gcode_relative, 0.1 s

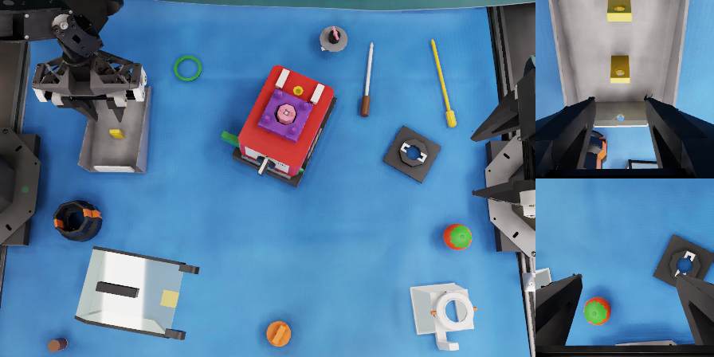R -6 -261 243, 1 51 -86, 100 -9 -4, 64. L 110 252 82, -24 0 -97, 1 -100 0, 33. Camera -153 3 790, 22 -1 -97, 1 -100 1

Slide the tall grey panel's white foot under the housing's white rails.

T1 G91 G1 X-0.6 Y-2.3 Z-1.3 A0.4 B-0.5 C1.2 S65.2
T2 G91 G1 X0.0 Y0.0 Z0.0 A0.0 B0.0 C0.0 S34.1
